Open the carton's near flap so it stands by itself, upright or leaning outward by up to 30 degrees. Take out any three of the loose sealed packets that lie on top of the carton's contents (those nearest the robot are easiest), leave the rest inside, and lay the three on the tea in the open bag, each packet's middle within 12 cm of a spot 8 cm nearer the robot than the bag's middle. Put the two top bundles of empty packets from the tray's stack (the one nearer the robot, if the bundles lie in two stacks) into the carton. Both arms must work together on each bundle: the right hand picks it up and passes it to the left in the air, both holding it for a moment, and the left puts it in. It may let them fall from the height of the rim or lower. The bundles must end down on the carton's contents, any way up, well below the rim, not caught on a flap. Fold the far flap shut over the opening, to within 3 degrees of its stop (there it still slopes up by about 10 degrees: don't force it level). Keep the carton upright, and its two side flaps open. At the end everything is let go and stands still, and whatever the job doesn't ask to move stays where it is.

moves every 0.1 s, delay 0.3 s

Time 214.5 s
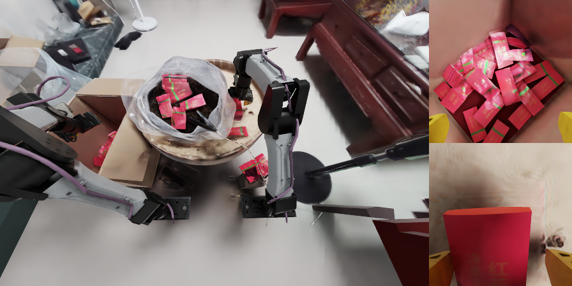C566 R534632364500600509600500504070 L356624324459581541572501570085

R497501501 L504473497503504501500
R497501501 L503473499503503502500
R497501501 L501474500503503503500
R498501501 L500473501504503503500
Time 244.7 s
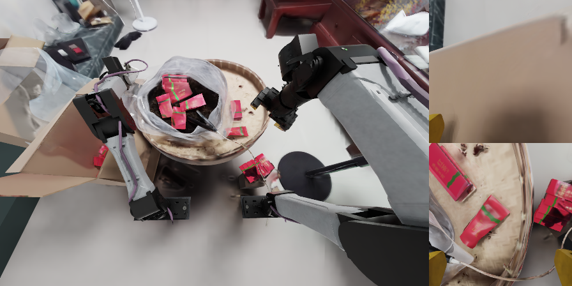C566 R549592316502594533577520439084 L382634397463566566587549499092

L496464491507489501500
L496461490508489501500
L496460491509488501500
L496461489509487501500
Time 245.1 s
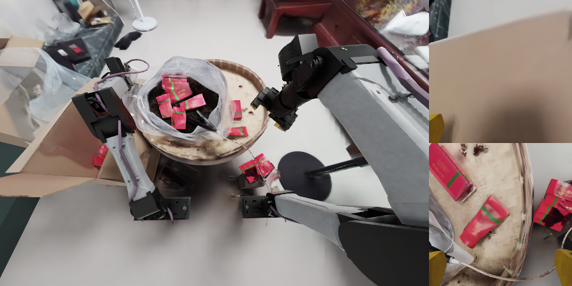C566 R549592316502594533577520439084 L382634395458565563587549507092

L497461488509486501500
L497462487509485500500
L497463486510486500500
L497464485510485499500
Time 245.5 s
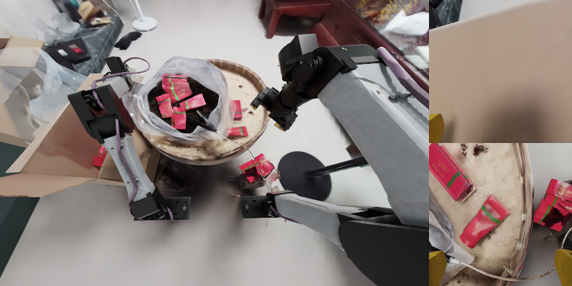C566 R549592316502594533577520439084 L382631393452562563585550516092

L497465484511485499500
L497467484510485499500
L497468484510487499500
L497469485509488499500
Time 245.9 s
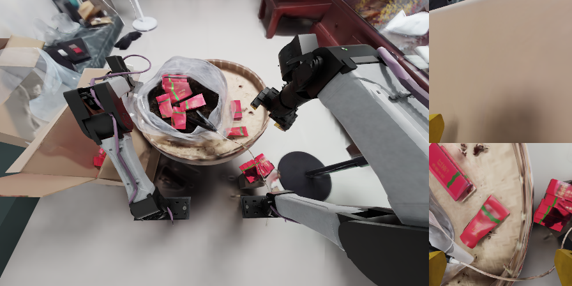C566 R549592316502594533577520439084 L382627391445558561583548529092

L497470486508489499500
L497470485508489499500
L497471485508489499500
L497471485507489499500
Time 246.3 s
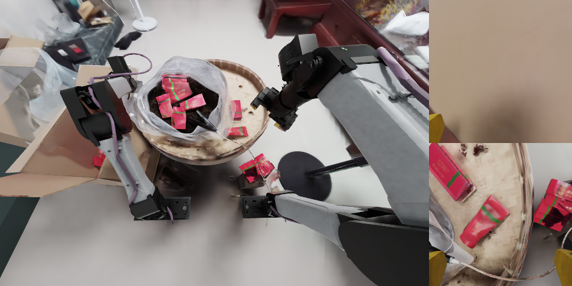C566 R549592316502594533577520439084 L383625388441555558580544540092

L496473488505492500500
L496474490504494500500
L496474491503495501500
L495474491503495501500
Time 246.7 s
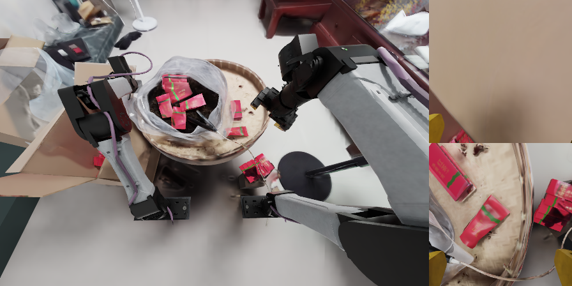C566 R549592316502594533577520439084 L383624386438554556578541547092

L496474491503496501500
L496474492503496501500
L496476493503496501500
L495481496503497501500
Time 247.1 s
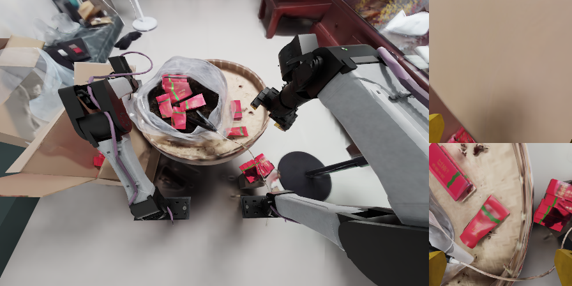C566 R549592316502594533577520439084 L383624386437554556577540549092

L495486499503498501500
L495490501503498501500
L496492502503499501500
L496493502503499501500
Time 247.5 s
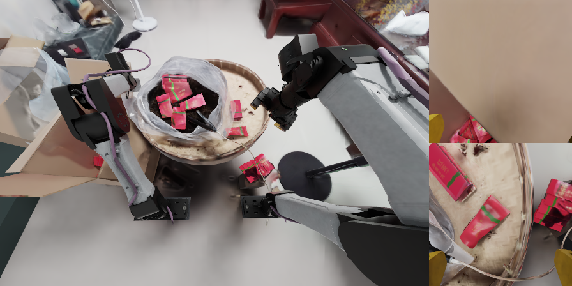C566 R549592316502594533577520439084 L383620384436554554576540550092

L496493502503499501500
L498492505502500504500
L501492509501502507500
L503490514500503510500
L505490519499504512500
L503488528499504509500
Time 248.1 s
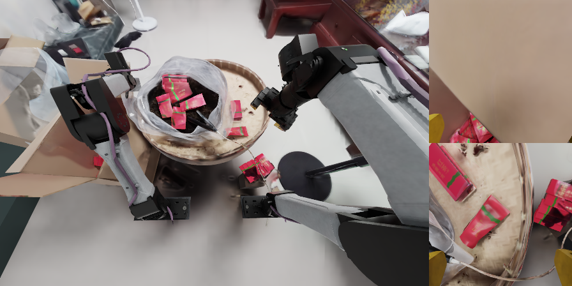C566 R549592316502594533577520439084 L383619384435554554576540551092

L500488536498504506500
L499499539496504503500
L502523535488504499500
L509552514483501493500
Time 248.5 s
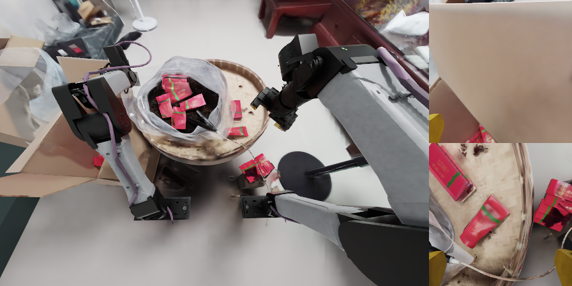C566 R549592316502594533577520439084 L382608389430543557571544554093

L514575504478503491500
L519586498476504490500
L520582502477507491500
L520581502477508492500
